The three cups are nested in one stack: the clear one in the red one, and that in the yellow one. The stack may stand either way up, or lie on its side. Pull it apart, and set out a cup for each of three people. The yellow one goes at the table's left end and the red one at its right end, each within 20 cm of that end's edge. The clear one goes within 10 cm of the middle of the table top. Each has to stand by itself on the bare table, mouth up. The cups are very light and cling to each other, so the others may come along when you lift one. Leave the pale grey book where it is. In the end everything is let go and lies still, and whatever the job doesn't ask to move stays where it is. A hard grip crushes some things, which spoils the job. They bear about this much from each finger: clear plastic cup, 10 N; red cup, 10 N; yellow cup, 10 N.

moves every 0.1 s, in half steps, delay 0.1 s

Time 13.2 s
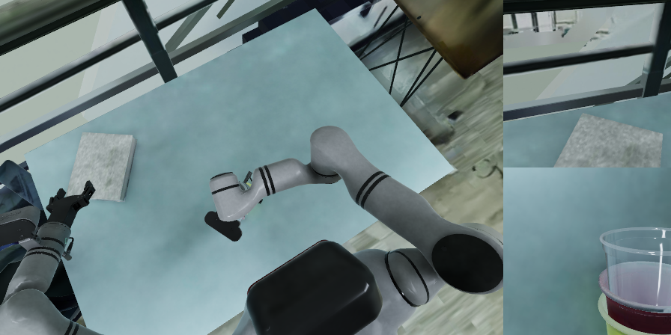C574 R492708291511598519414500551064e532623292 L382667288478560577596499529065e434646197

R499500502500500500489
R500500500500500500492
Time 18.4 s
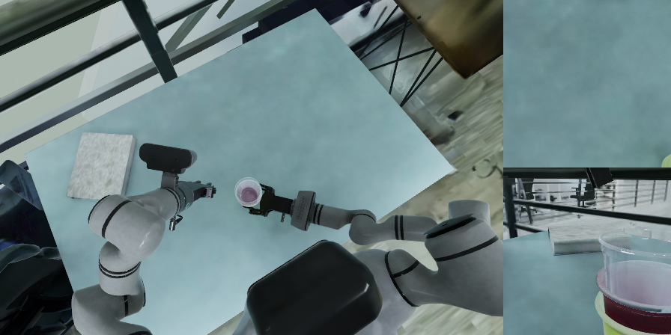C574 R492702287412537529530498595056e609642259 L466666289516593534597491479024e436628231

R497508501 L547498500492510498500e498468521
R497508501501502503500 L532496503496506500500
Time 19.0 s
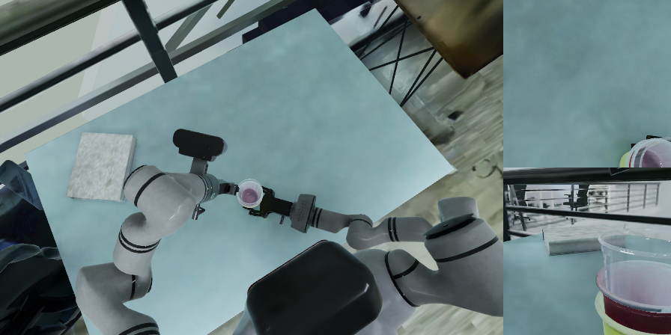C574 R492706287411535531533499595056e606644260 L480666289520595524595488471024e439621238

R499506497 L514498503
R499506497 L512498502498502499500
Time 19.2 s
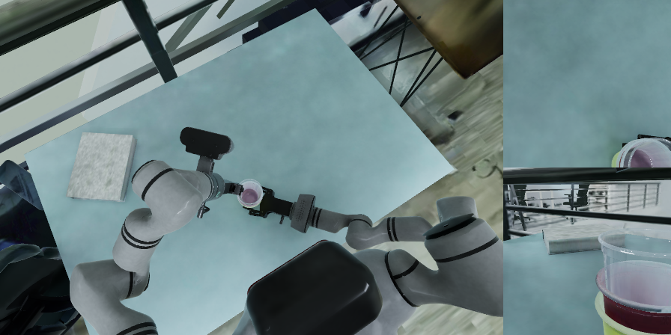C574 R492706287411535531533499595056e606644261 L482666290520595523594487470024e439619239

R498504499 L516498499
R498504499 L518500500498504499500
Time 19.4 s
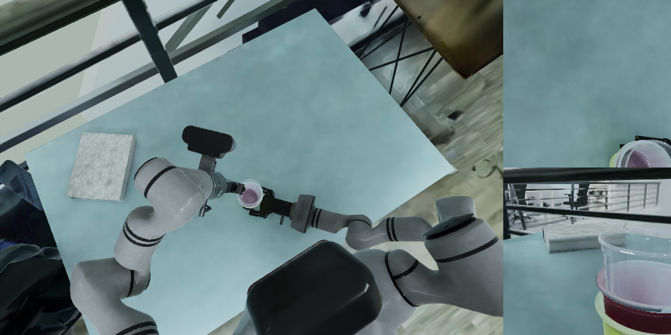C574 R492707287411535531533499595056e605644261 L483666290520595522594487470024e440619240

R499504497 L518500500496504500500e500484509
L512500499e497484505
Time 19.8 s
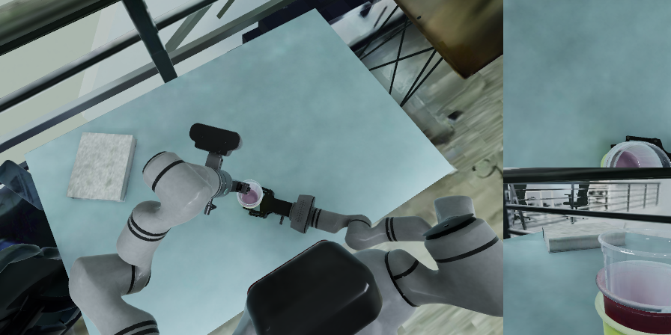C574 R492707287411535531533499595056e605644261 L486666290521596520594486468024e440616241

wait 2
L500528500
L500552500
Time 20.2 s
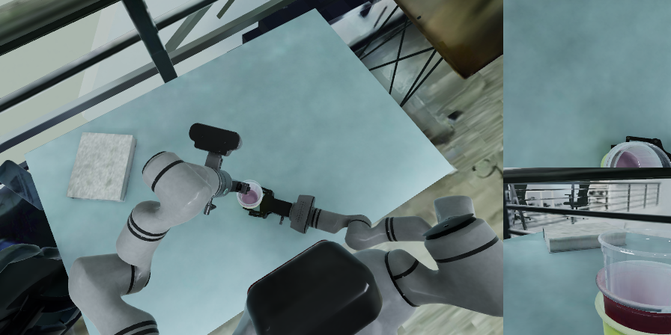C574 R492708287411535531532499595056e605645261 L486666290521596520594486468024e440616241

L501556498
L502544501
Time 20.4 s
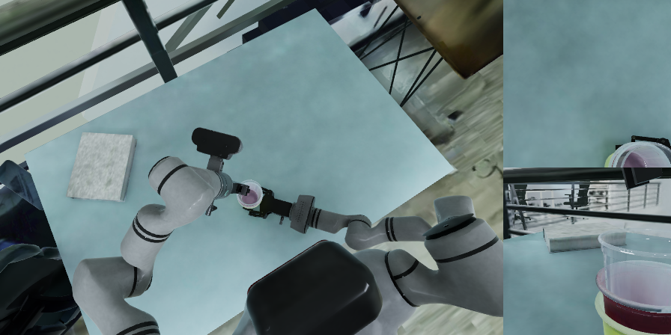C574 R492708287411535531532499595056e605645261 L486673290520596520594487468024e440620239

L500534500
L500528500
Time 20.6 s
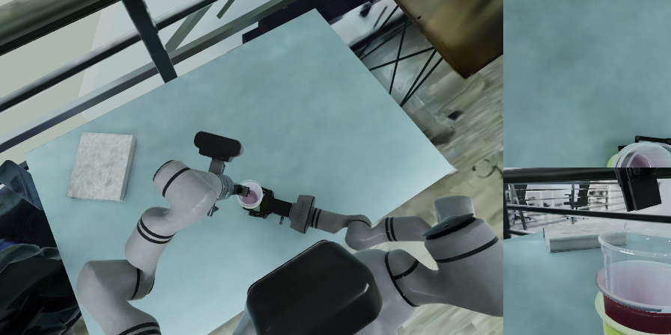C574 R492708287411535531532499595056e605645261 L486677290521596520594486468024e440623238

L500524500
L501518498
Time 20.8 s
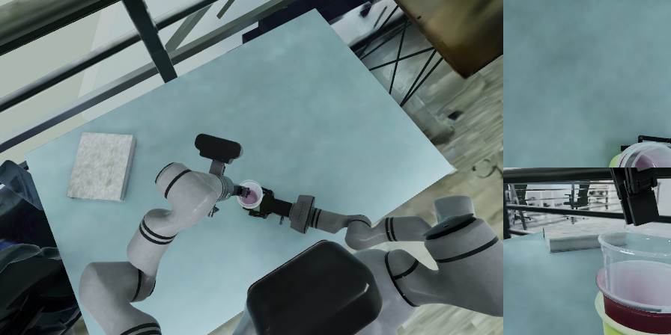C574 R492708287411535531532499595056e605645261 L486679290521596520594486468024e440624237

L501516498
L500514500
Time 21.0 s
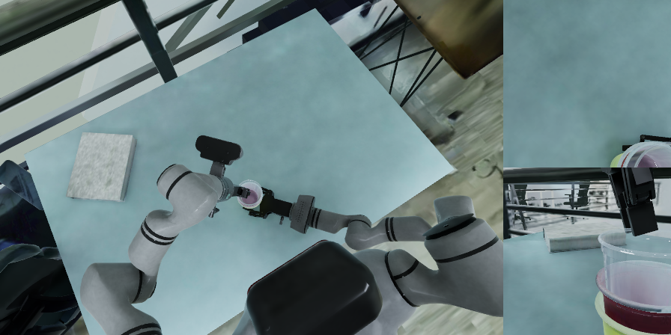C574 R492708287411535531532499595056e605645261 L486681290521596520594486468024e440625236

L500516500
L500516500
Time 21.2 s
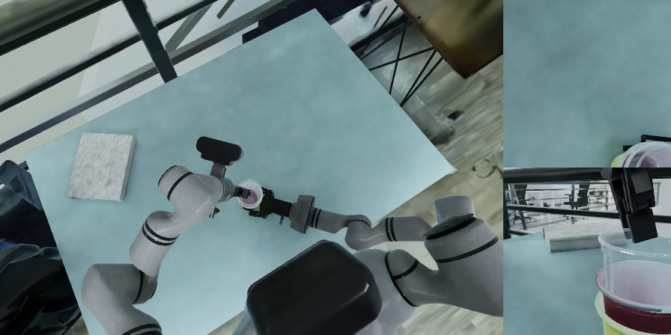C574 R492708287411535531532499595056e605645261 L486682290521596520594486468024e440626236

L500512500e491498495
L500506500501500498481e490496497
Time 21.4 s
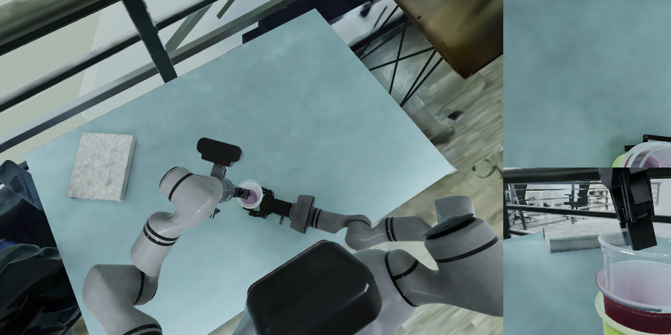C574 R492708287411535531532499595056e605645261 L486684289521596520594486468024e440626235

L497502501500500500481
L500502500500500500491
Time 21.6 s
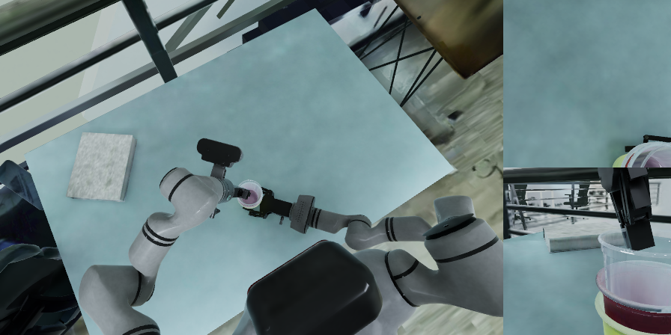C574 R492708286411535531532499595056e605645261 L486684290521596520594486468010e439626235

hold
hold
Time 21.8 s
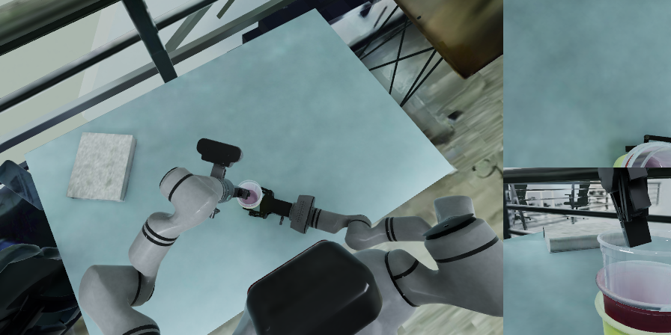C574 R492708286411535531532499595056e605645261 L486684290521596520594486468004e439626235

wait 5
L500488500
L500476500
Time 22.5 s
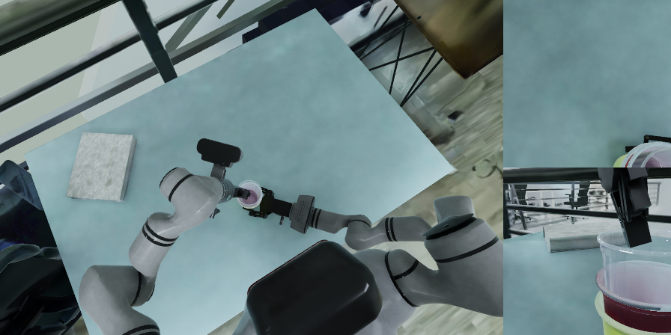C574 R492708286411535531532499595056e605645261 L486684290521596520594486468004e439626235

L500460500
L497450501
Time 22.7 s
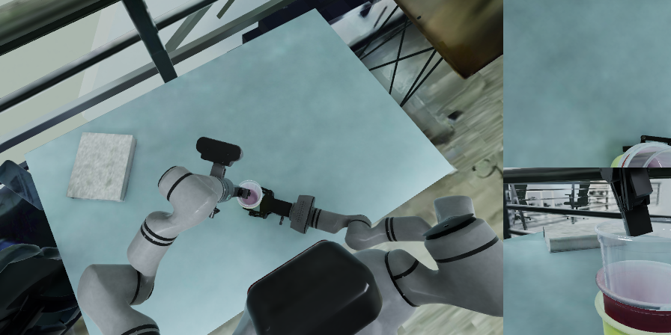C574 R492708286411535531532499595056e605645261 L486681289521596520594486468004e439624236

L499436502
L499426502
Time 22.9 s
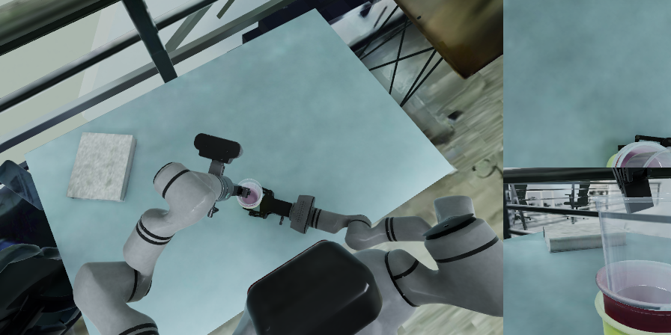C574 R492708286411535531532499595056e605645261 L486676289521596520594486468004e439621238

L499454502
L496486503
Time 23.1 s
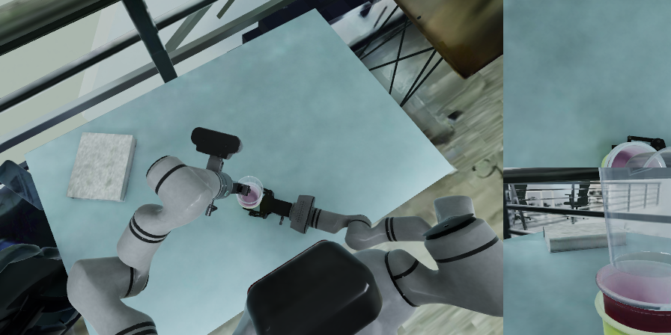C574 R492708286411535531532499595056e605645261 L486670289522596520594485468004e439618239

hold
hold
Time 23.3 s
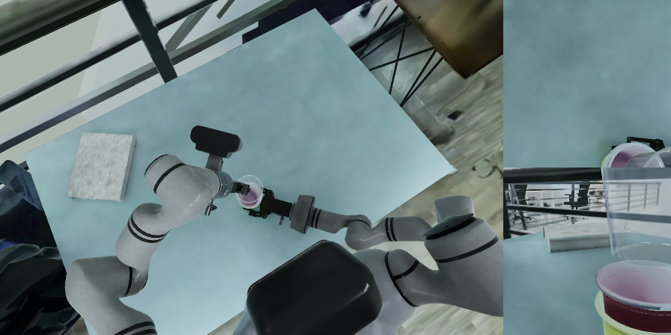C574 R492708286411535531532499595056e605645261 L486668290521596520594486468004e439617240

hold
L495480518500486500500
L492462537500472500500
L489474555502468501500
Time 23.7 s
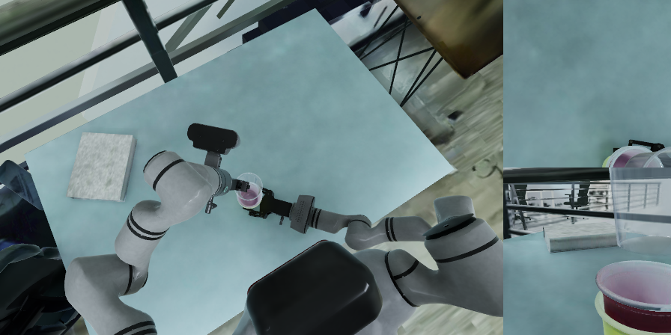C574 R492708286411535531532499595056e605645261 L485666292520596521596485475004e440615241

L487496563502466501500
L490520562502468501500
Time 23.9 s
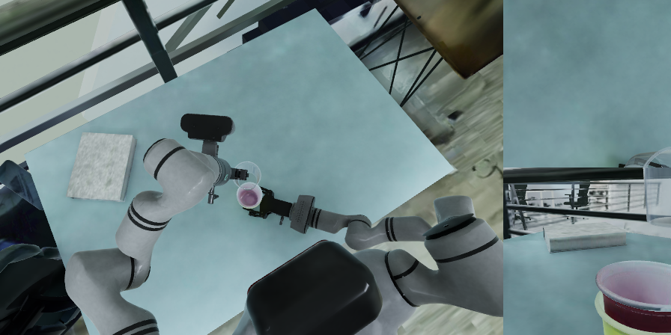C574 R492708286411535531532499595056e605645261 L484664298517596524598486488004e442612243

L494534558502472501500
L496532543500478500500
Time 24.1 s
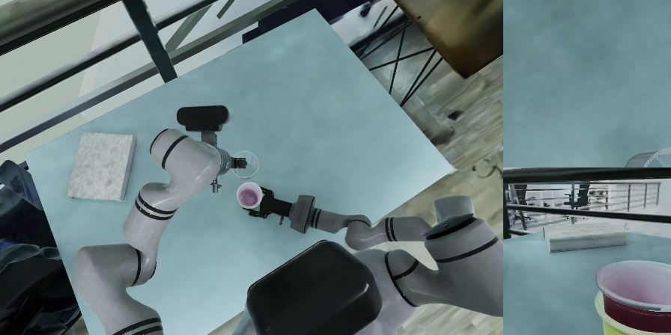C574 R492708286411535531532499595056e605645261 L483666303515596525599486496004e444612245

L497538537500480500500
L497550541500476500500
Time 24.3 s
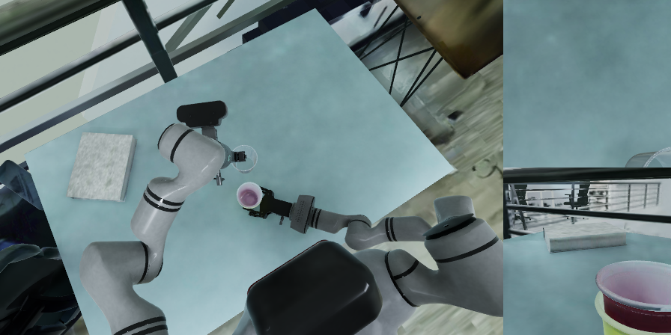C574 R492708286411535531532499595056e605645261 L482670309512596527599486507004e447612246

L497552537500478500500
L499556531500480500500
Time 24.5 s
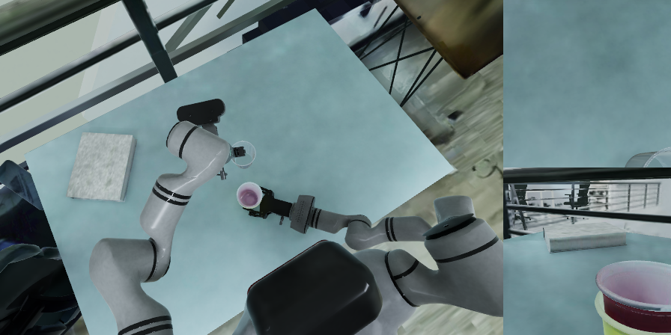C574 R492708286411535531532499595056e605645261 L481676313509596528598486516004e450613246

L500564527500478500500
L501558521500482500500
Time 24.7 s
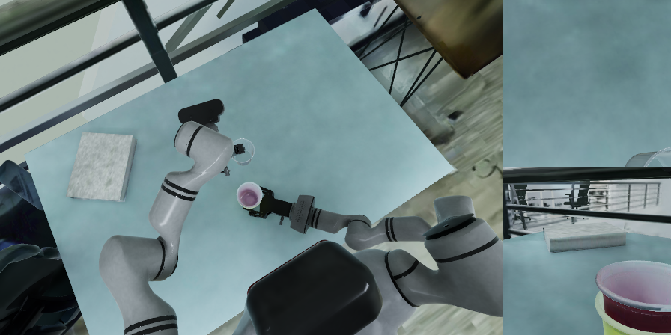C574 R492708286411535531532499595056e605645261 L480682316507596528596486524004e453615247

L502558514500486500500
L502564513500486500500
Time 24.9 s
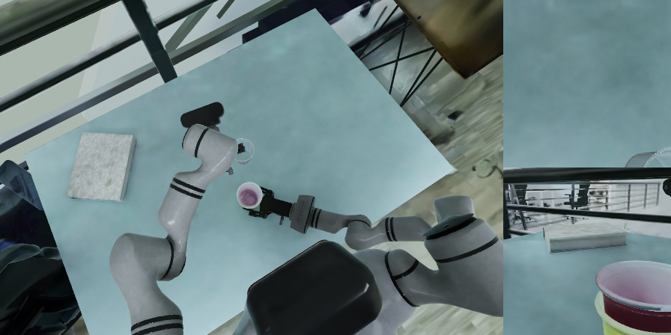C574 R492708286411535531532499595056e605645261 L480688318505596529594486531004e455617247

L504556505499492502500
L504542500
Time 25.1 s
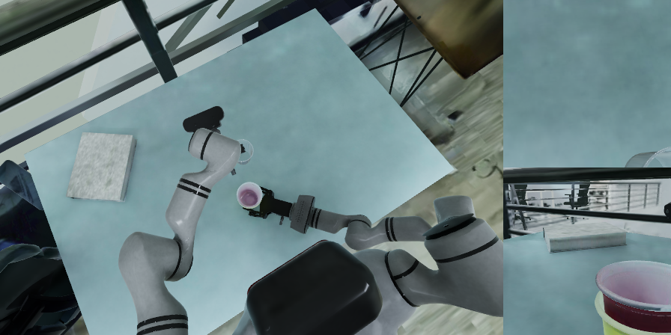C574 R492708286411535531532499595056e605645261 L480695319504596529593486535004e458618247

R502500501499500502514 L504520502500500500521e497500501
R502500501499500502508 L500508500500498500521e493494501
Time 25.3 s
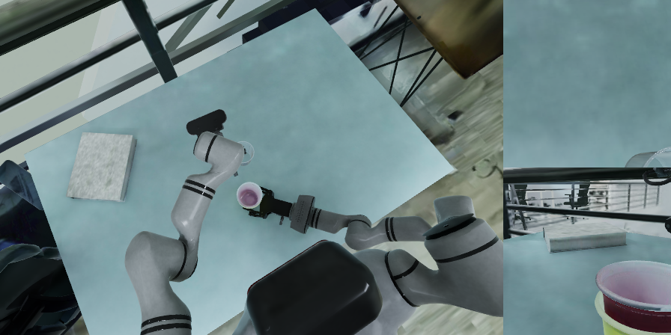C574 R492707286411534531533500595057e605645261 L480698319503596528593487535007e459619247

R502502501501500498506e501502489 L500496504503498499513
Re502502488
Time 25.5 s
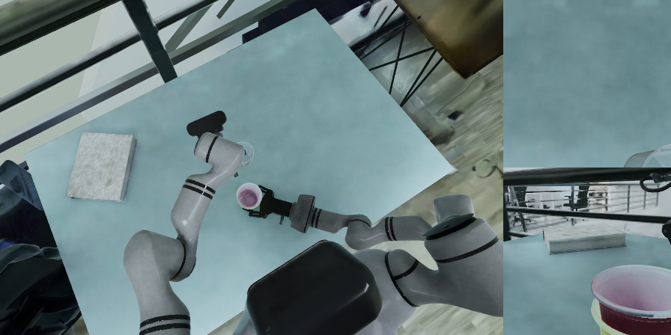C574 R492707287411534531533500595063e605644261 L480699319503596529592486536023e459619247

hold
hold
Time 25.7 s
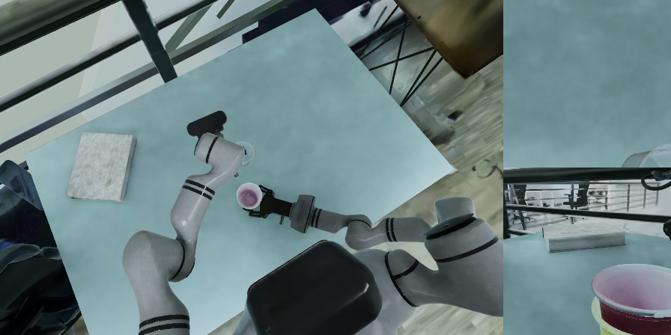C574 R492708287411535531533499595063e605645260 L481699319503596529592486536023e458619247

hold
R529500492 L498470499502502501500
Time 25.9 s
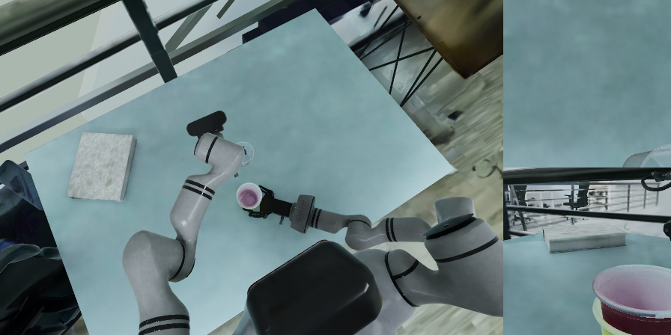C574 R492707287411534531533500595063e605644260 L480699319503596529592486536023e458619247

R558500485498500499500 L497440496504504500500
R566502485497500496500 L495434497504504500500
